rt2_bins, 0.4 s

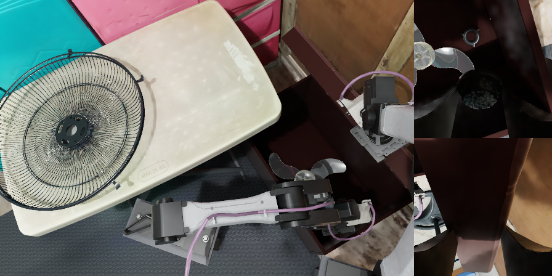R 346 -241 659, 26 -31 -92, 66 -63 40, 48. L 189 -183 322, 21 -47 -85, -91 -41 0, 53. Camera -1 2 1473, 30 26 -92, 30 -94 -17

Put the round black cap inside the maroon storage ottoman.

0 128 128 128 128 128 128 130 122 136 160 130 127 128 31
